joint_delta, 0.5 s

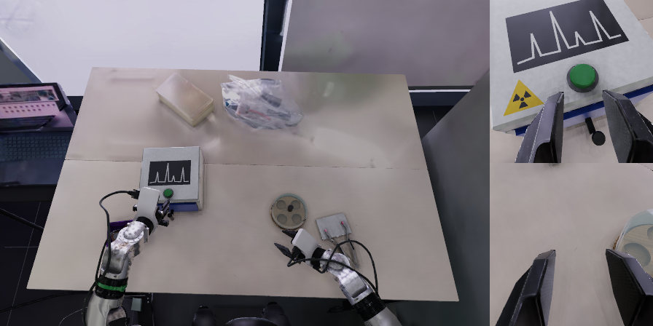R joints -14 -60 26 -18 48 17 27, 287 -90 60, 49 76 -43, 84 -55 -1, 38. L joints -29 68 1 -8 -71 57 3, 374 246 120, 79 -18 -59, -22 -98 0, 29. Camera 78 15 985, 43 0 -90, 2 -100 0

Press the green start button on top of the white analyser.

R500500500500500500500499 L586522617430447528514521
